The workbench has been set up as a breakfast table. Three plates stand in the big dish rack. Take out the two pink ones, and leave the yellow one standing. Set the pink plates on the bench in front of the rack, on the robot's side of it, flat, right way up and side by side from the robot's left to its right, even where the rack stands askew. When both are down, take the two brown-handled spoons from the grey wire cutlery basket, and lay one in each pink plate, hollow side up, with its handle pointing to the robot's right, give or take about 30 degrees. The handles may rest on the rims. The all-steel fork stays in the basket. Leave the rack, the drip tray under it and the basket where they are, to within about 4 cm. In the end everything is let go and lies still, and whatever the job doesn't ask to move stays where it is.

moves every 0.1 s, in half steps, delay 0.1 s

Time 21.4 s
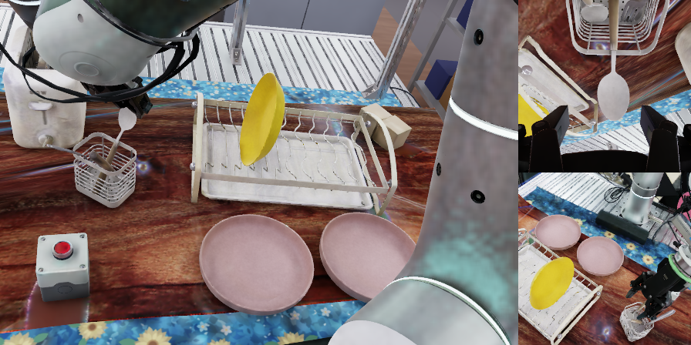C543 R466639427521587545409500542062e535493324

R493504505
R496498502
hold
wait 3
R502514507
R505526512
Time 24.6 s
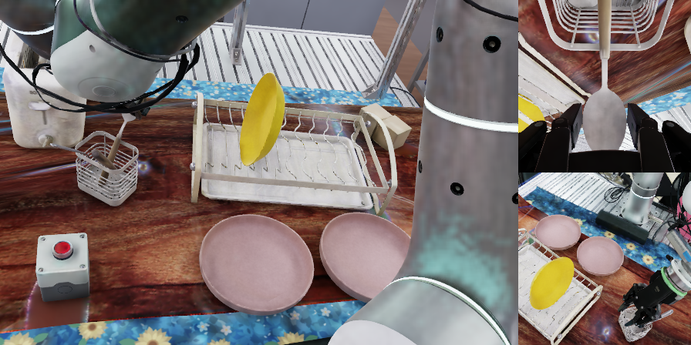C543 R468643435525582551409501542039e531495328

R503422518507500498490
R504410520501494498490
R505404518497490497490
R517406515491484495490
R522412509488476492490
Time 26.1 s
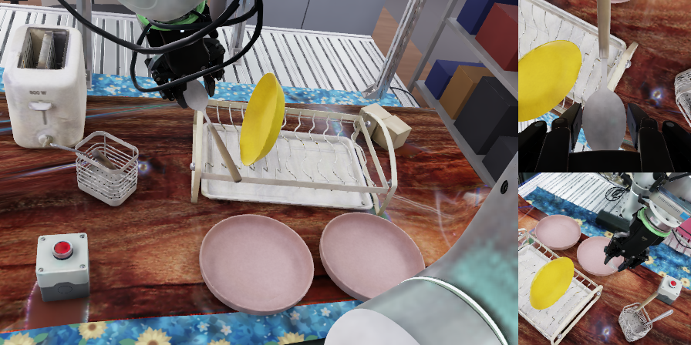C543 R501623415526593527423537448039e554487304

R560546425473456476490
R558550425472456478490
R554558430472456478490
R550564434472456478490
R544574435471456475490
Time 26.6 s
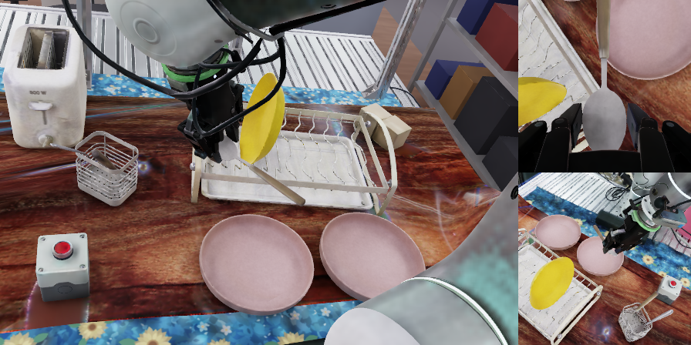C543 R515635399535592517459531414039e554487302

R541582435471454475490
R536588435469452475490
R534590437469454475490
R530590444472458478490
R526588449475462480490
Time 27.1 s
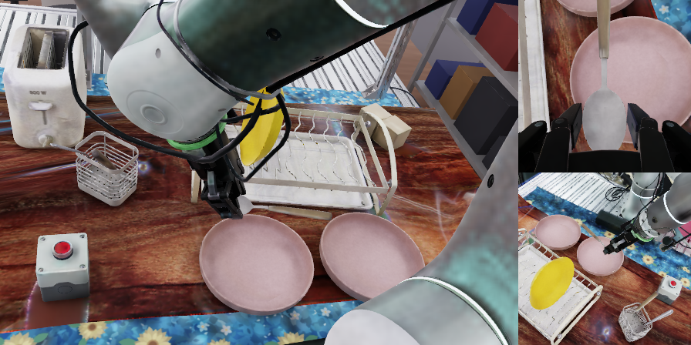C543 R523652388547588512499515401039e549488310

R524580455480472483490
R522570460485478487490
R512556474489486491490
R509546481494492495490
R504528490
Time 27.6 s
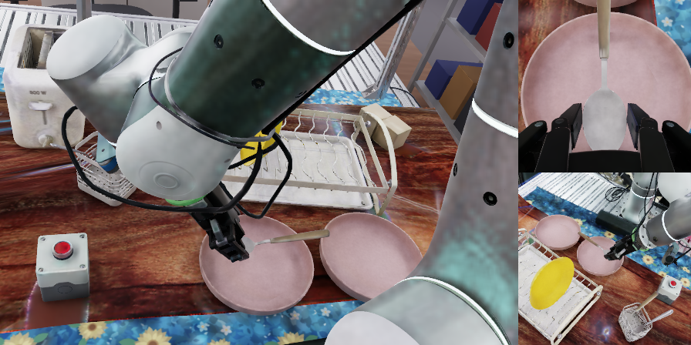C543 R527669380553584512520501402039e540492322

R505512494
R503504497
hold
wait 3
R497514500
R499528502498502499490
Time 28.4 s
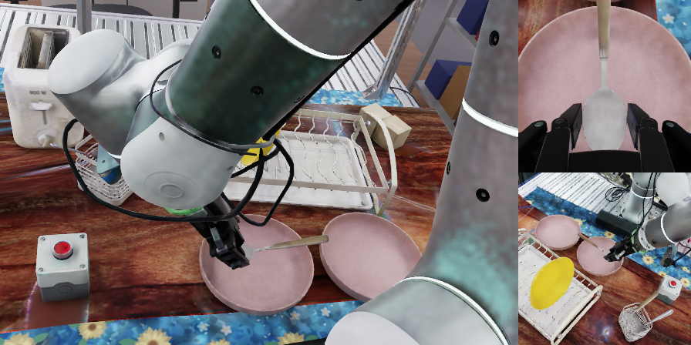C543 R527671380554584512521501402039e538493326

R504542498
R503548500
R503536500
R505522497
R503508500
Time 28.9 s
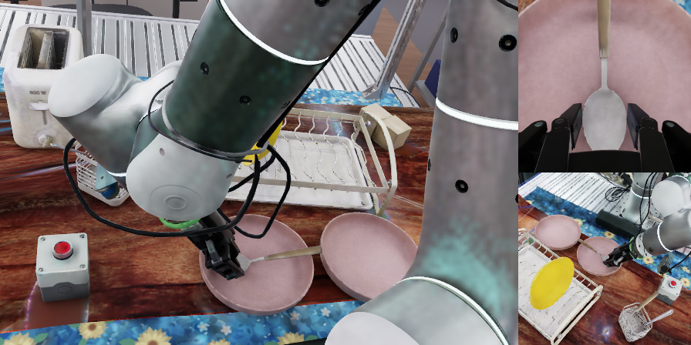C543 R527680380554583511520499402039e533496332

hold
R500502500500500500515
R500502500500500500515e508504509
R500500500500500500515e508504509
R498500499498502499508
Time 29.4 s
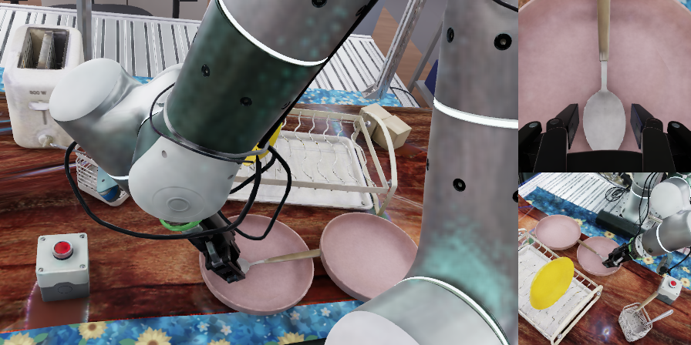C543 R528680380555583511520499402049e533497334

R496500502
R495500503
hold
hold
hold
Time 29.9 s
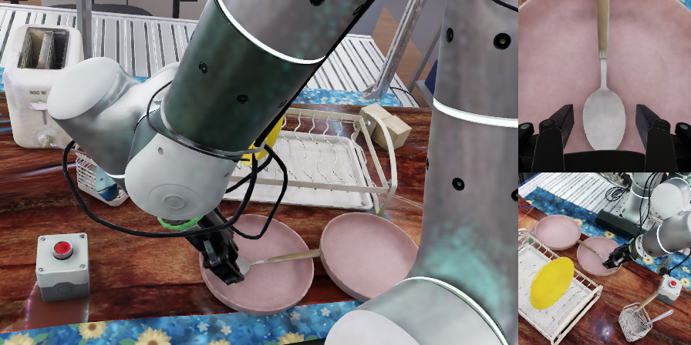C543 R527680380555583510519499402054e533497334

hold
hold
R494486500502502501500
R487474502502504501500
R472458510503514503482
R460448515505522504482
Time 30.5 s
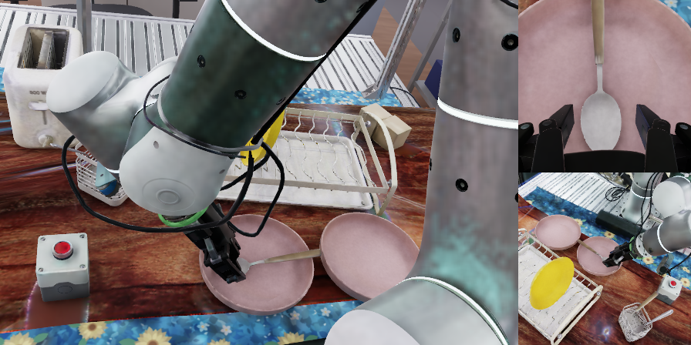C543 R527677379556583507516498401053e534496333

R441434528508530507484
R431426533509538508500
R422420543511548509500
R418420548511554509500
R414422558512556511500
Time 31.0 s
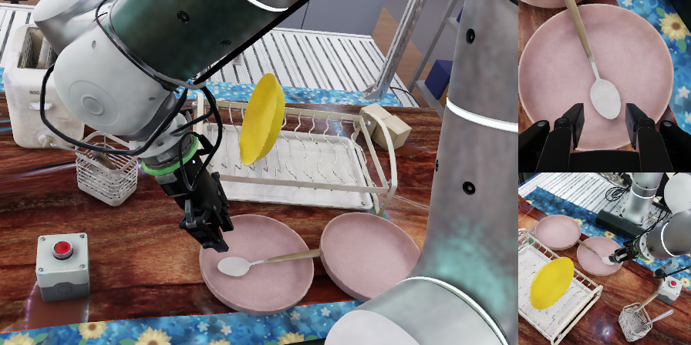C543 R518662381554584491481502402036e536495330

R416428559512556511500
R417434561511558509500
R420440560511558509500
R419446565511560509500
R422448565511560509500
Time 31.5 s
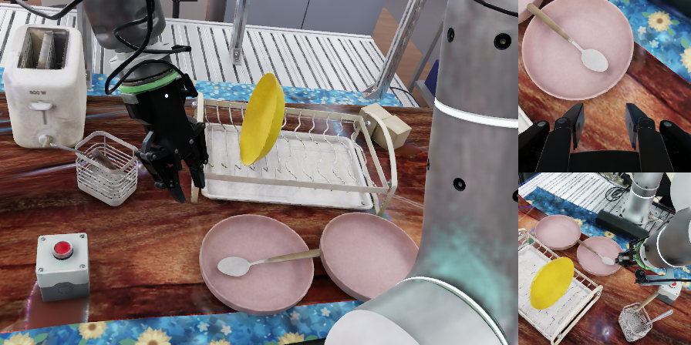C543 R499647390540588473434507425036e533497335

R422450567511560509500
R423452566512560508500
R427458561512560508500
R431464554509560508500
R439476548509560508500
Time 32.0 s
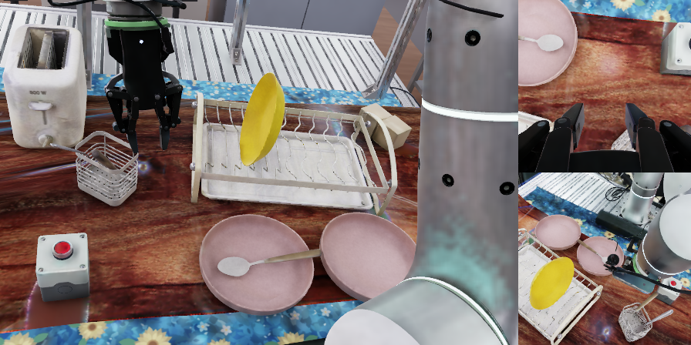C543 R480636401517592464404507472036e531500340

R445486545510560506500
R455502530509554505500
R463512521506546505500
R475522507505538504500
R486526501503532503500
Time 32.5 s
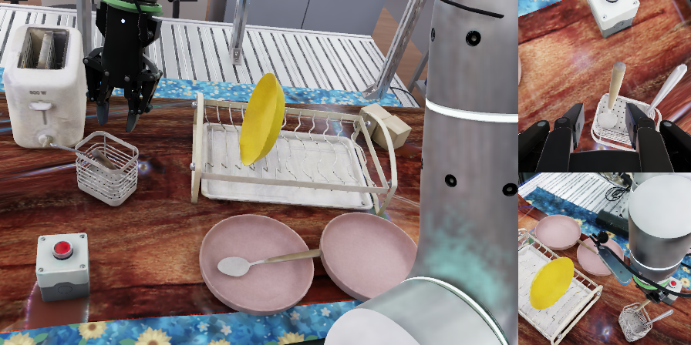C543 R465636409493595469403501524036e532500339

R492526493502520501500
R497526492500510500500
R499516492
R502508494
hold
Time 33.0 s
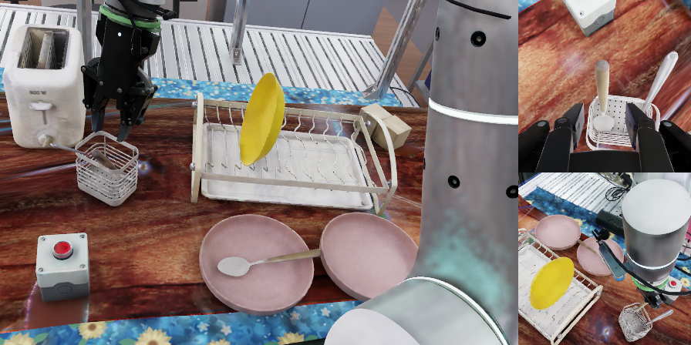C543 R463640408489595470406500533036e532499338

hold
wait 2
R498516496
R497530492500502500500
R496548480
R497560473498502499500
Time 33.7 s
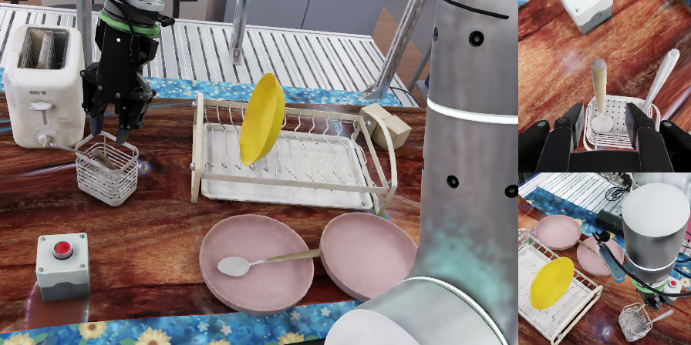C543 R462643408489595471406499534036e532500339

R498552475
R500538476
R499518489498500499464
R498506493500500500464
R497502497500500500467
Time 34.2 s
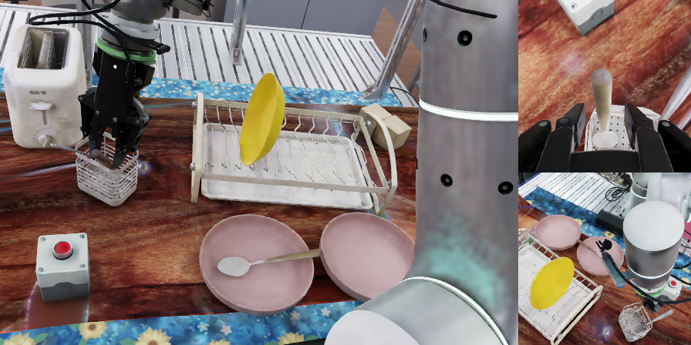C543 R462652405489595471406500535016e530501340

R498502496500500500484
R498500496500500500489
R498500496500498500489
R498500496500498500489
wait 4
R500496500496500502490
R500494500493500502490
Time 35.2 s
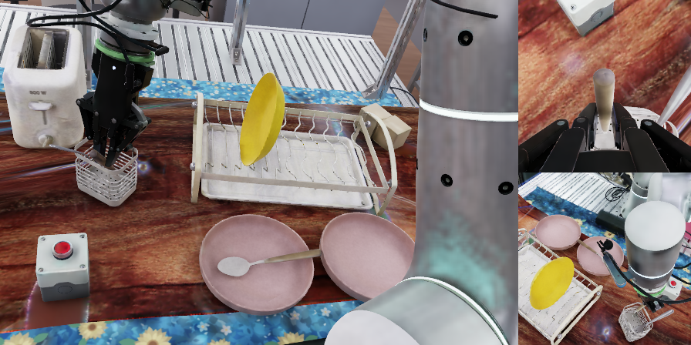C543 R462652404489595470406500534011e530501340

R498486506492502503490
R496478507490502505490
R491462508492502506490
R486450509493502505490
R483430507
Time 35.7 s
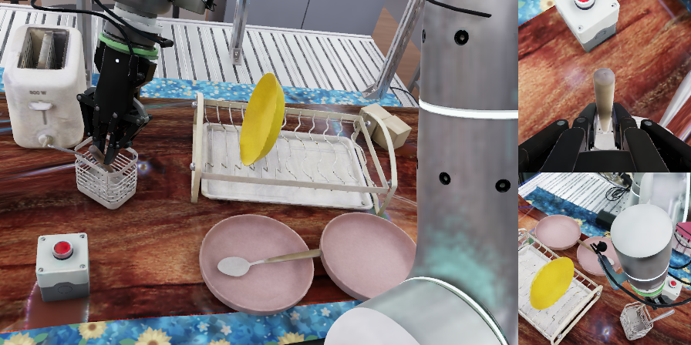C543 R462647401487591461406501535011e531501342

R479418506497500503490
R489406501502496507490
R497402503506492508490
R524406497511486509490
R539412495513478509490
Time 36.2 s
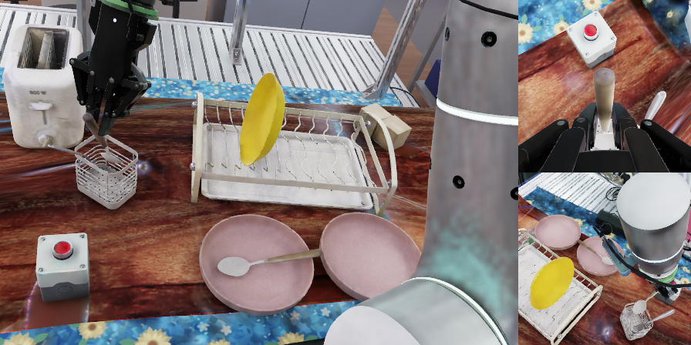C543 R461627399485591461404496528011e537497335

R569430491516472512490
R586448490518466516490
R611472489519464514490
R621488489519464514490
R627504486518466513490
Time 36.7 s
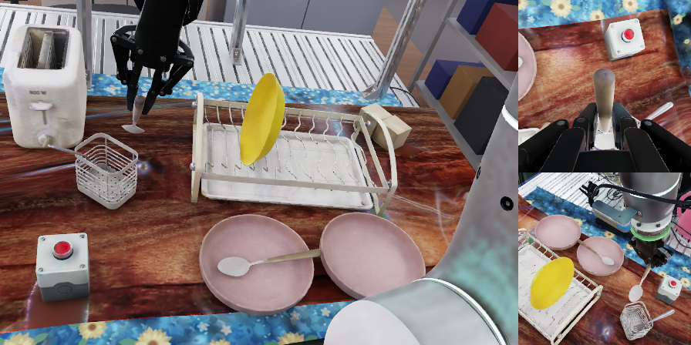C543 R482616397484594471402481490011e549490317

R631514490516468512490
R635526491516466512490
R638532494518468513490
R640536492518470513490
R641536491515470513490
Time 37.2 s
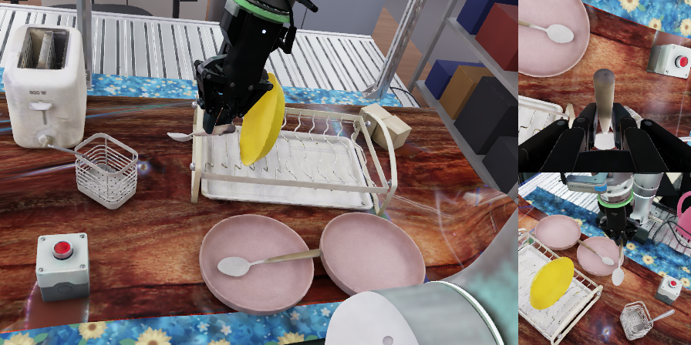C543 R509620397481596480415474455011e557487302

R640536492515470513490
R640536495517470515490
R637538495517472515490
R636540494515474513490
R634544496515472513490
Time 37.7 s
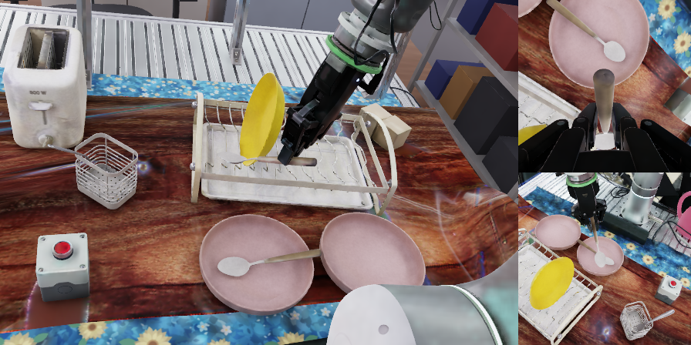C543 R543630396473596488445474421011e560487295

R633548497515472513490
R633554497514474515490
R633558497514474515490
R635560501514474515490
R636560505515472513490
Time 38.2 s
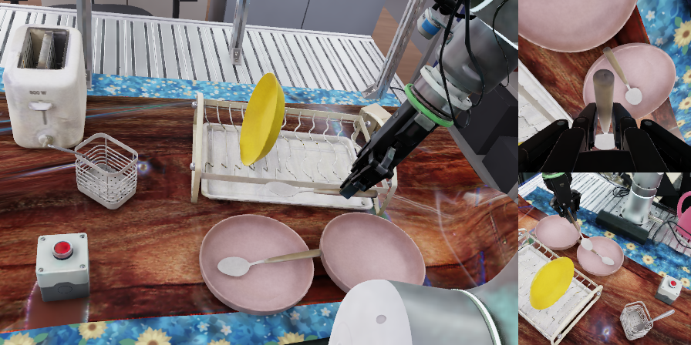C543 R571643395463592492480483403011e562489307

R636560505514472512490
R635560504514474512490
R622562506512478511490
R614564507511480509490
R590558507508484507490
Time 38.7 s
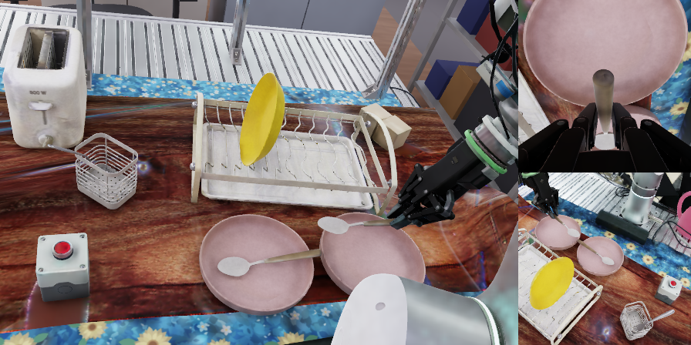C543 R595656395455589492508495400011e570495329

R574554507506490505490
R549544505505494504490
R531538504502498501490
R514522505
R507508504
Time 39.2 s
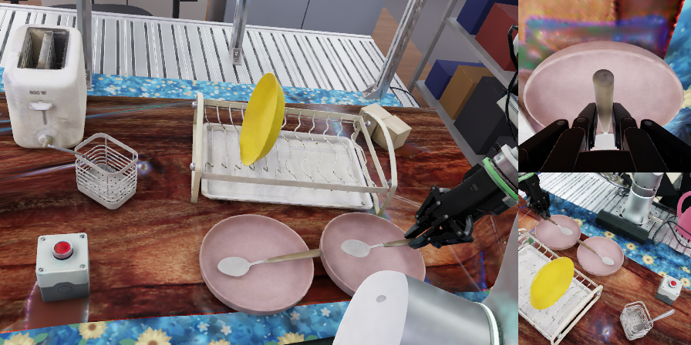C543 R607667395452587492517500401011e578503342

R506500505
R506498505
R506498505
R507498504
R506500502
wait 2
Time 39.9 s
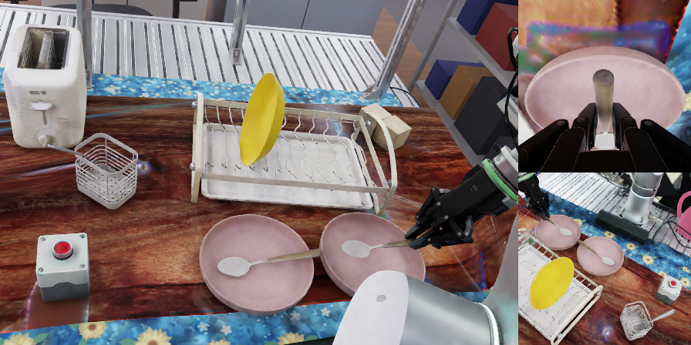C543 R608667396452587492517500401011e579504343

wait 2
R500512500497500497490
R503524500494502495490
R497536497492502493490
R497540495492502493490
R494530492494502498490
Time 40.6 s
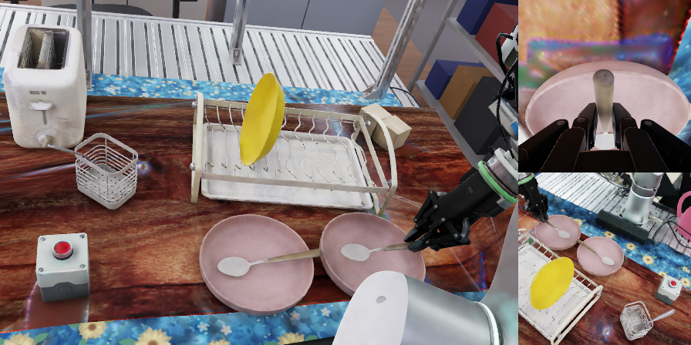C543 R609672397456589491515497401011e578505345

R494520492
R495510496
R497504497
R497502497498500499515
R497502497498500499515
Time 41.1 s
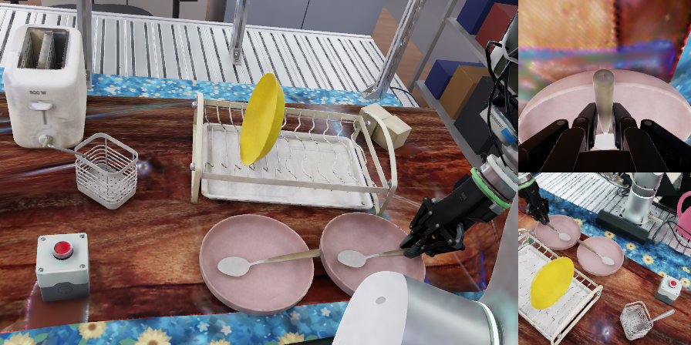C543 R609675396456589489514495401011e578507348

R495502496500500500515
R497502497499500502505
hold
hold
hold
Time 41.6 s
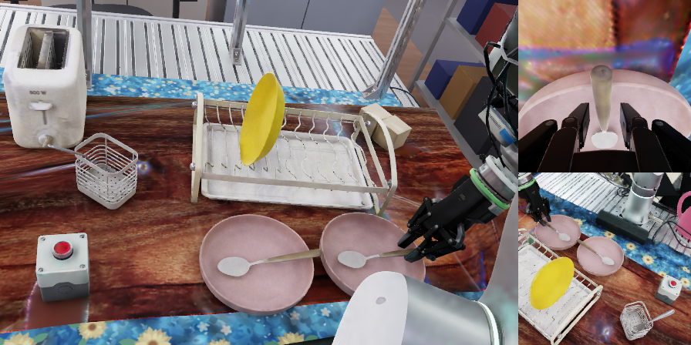C543 R609676396456589489514494401026e578507347

hold
R504484501
R507470501
R510446506503500497500
R513430509504500493500
R512408508505500488540
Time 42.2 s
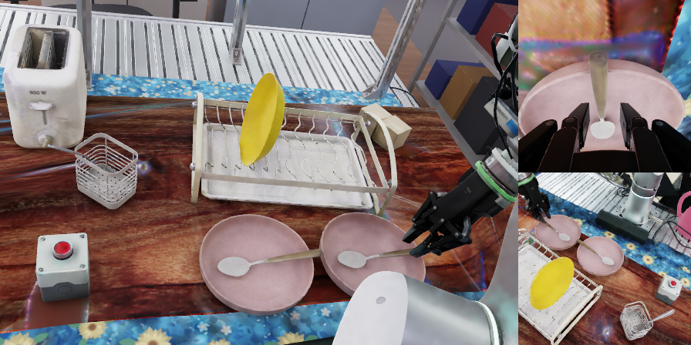C543 R610667396458590488514494401026e576503341

R505396504505500486540
R500398503507498483540
R496408502509498481540
R490428499506498484536
R489444498506498487522
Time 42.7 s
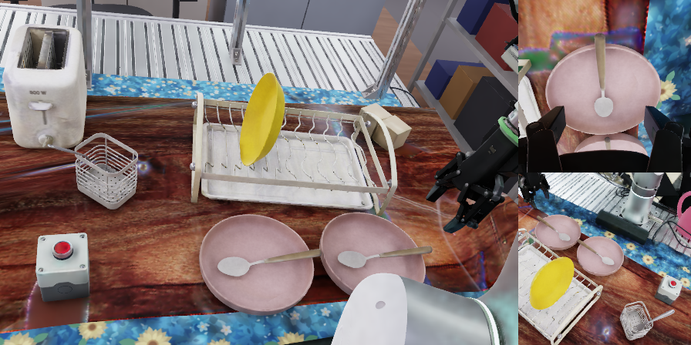C543 R613645396473596492513496401081e568493324

R490472499504498493509
R490490496
R494502495
R497502497
hold
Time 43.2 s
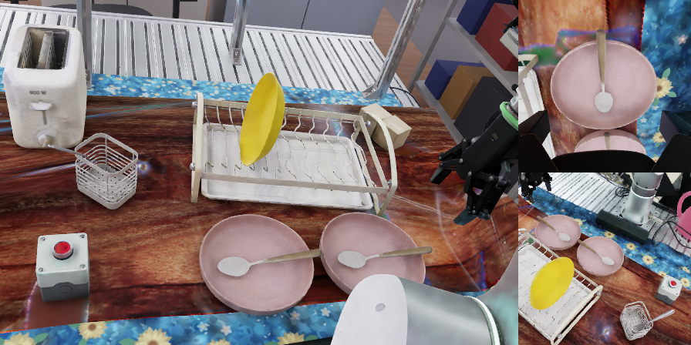C543 R612642396476597494514497401090e566490317

hold
hold
hold
hold
hold
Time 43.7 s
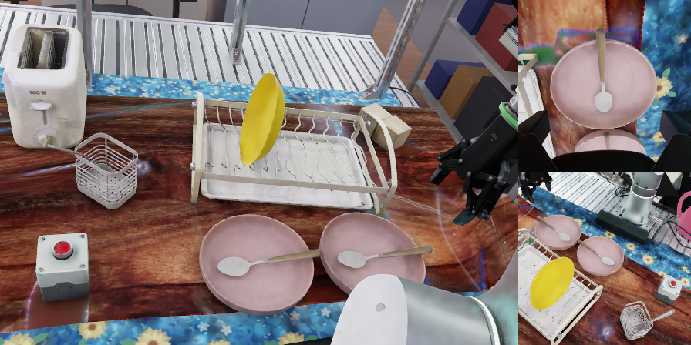C543 R611642396476597493514497401090e566490317

hold
hold
hold
hold
hold
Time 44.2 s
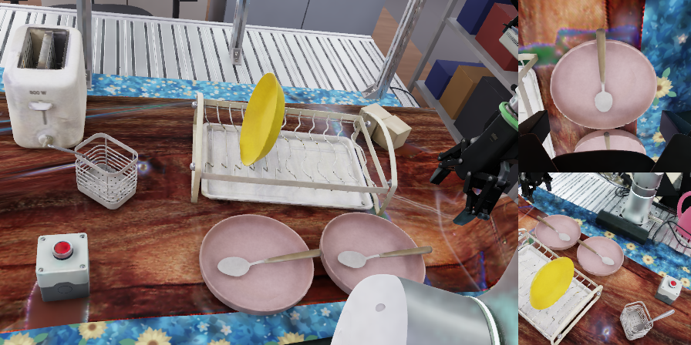C543 R611642396476597493514497401090e566490316

hold
hold
hold
hold
hold
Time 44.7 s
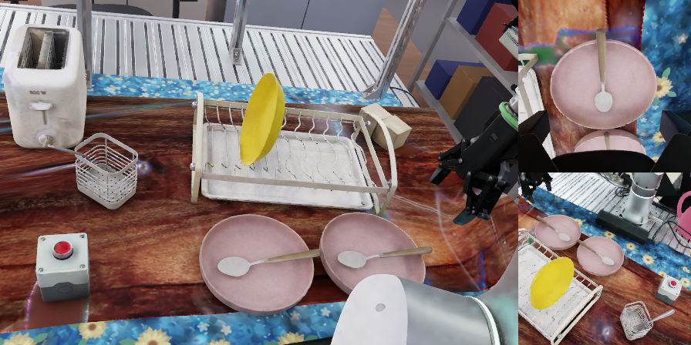C543 R611642396476597493514497401090e566490316

done
